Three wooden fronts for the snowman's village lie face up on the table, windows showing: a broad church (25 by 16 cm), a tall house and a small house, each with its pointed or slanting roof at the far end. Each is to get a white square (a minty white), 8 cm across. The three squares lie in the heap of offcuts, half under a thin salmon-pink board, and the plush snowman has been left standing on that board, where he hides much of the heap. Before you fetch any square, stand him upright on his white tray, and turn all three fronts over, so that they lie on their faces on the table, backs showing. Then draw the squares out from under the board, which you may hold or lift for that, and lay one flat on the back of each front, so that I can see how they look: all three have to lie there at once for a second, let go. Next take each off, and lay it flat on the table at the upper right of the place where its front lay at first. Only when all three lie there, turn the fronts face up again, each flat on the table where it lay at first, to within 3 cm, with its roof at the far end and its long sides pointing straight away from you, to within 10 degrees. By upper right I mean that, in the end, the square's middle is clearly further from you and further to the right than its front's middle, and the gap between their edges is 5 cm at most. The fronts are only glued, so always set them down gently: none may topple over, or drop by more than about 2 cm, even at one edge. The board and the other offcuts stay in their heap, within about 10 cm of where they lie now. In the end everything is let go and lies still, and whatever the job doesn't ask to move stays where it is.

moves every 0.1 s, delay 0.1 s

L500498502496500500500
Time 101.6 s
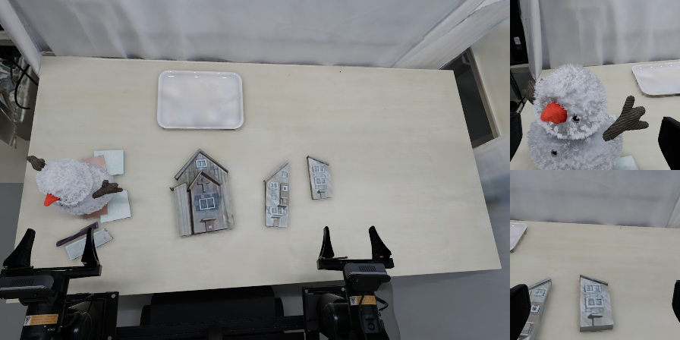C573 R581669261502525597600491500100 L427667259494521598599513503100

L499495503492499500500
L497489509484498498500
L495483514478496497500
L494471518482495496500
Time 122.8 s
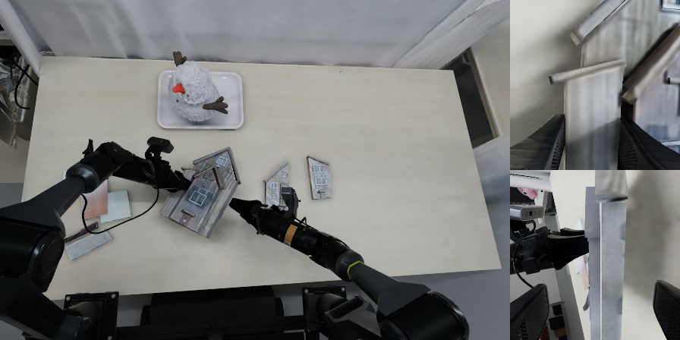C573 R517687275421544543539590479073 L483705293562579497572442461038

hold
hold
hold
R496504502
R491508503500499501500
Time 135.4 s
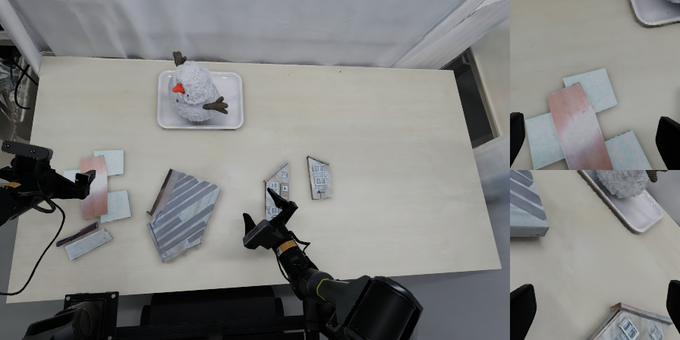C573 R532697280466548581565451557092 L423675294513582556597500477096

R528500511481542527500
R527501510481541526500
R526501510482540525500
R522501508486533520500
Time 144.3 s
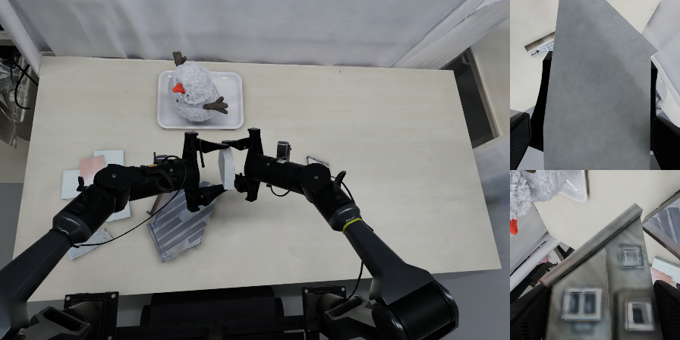C573 R509670301427558536502555416071 L509660293583546531498447585087

L499499502502500501492
L499499502501500500492
L499499501501500500495
hold
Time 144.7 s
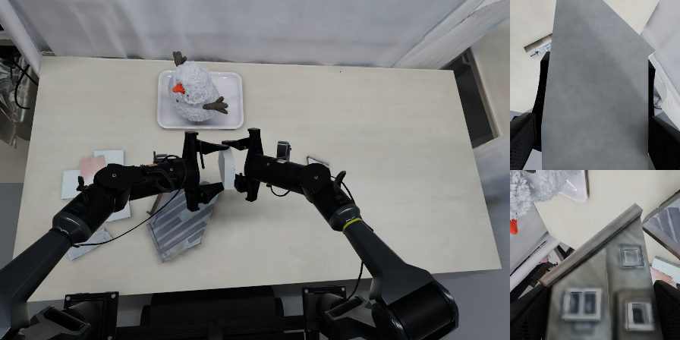C573 R509670301427558536502555416071 L509660293583546531498446584080

hold
hold
L500500501500500500460
L500500500500500500460
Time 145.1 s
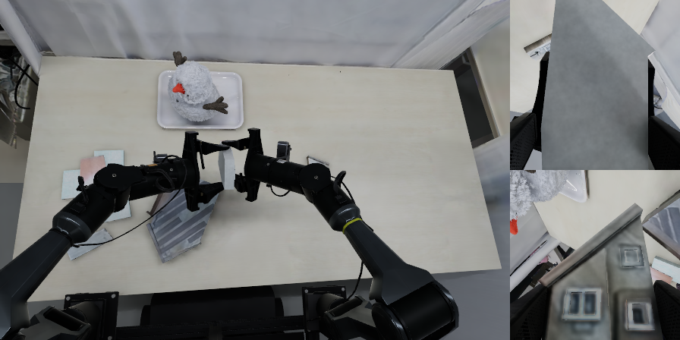C573 R508670301427558536502555416071 L509659293583546532498446584075

L500500499500500500460
L500501499500500500460
L500501499500500500460
hold
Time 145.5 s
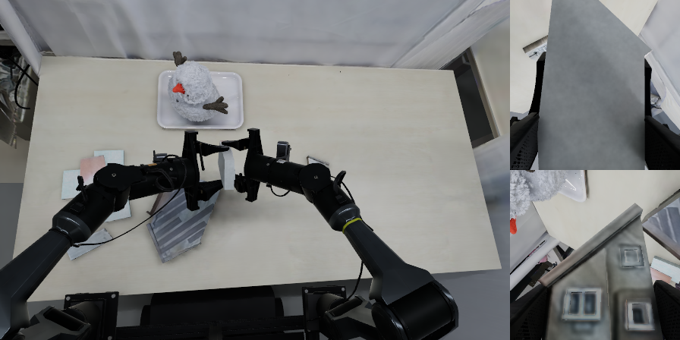C573 R508670301427558536502555416071 L508659294583546532498446584071

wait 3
R500500500500501500522
R500500500500501500522
R500500500500501500518
hold
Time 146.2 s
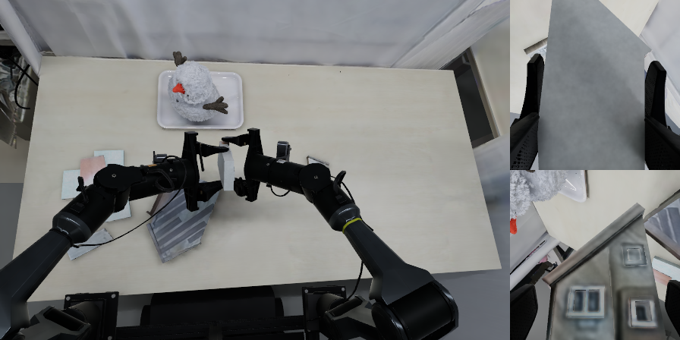C573 R508670301427558536502555416091 L508660293583547532499446584071

L501498501
L501498501
L501498501
L501498501
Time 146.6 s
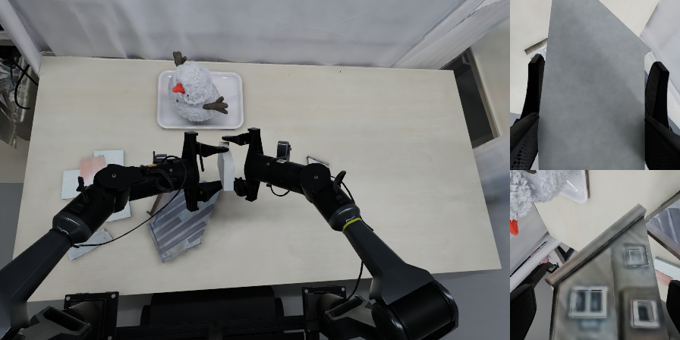C573 R509670301427558537502555416092 L508660293583547532499446584071

L501498501
R506495496 L501498501
R512491493 L501498501
R524487488503498497500 L502504497503503504490
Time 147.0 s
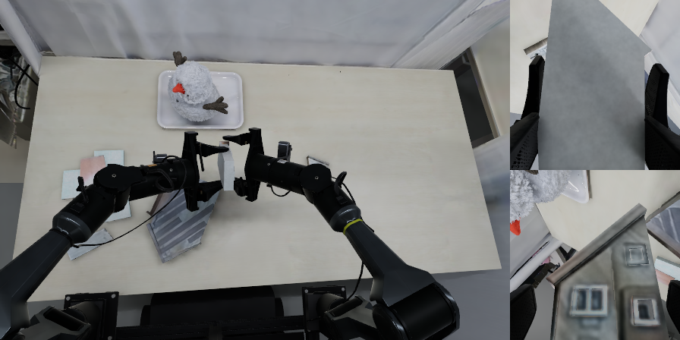C573 R509669301427558537501555416092 L508660293583546532498446584071

R535486484505497493500 L503510493506507509490
R543499486512495481500 L506523486514515519490
R547511490518494471500 L507532482519521526490
R551524496524491462500 L508539478524525532490
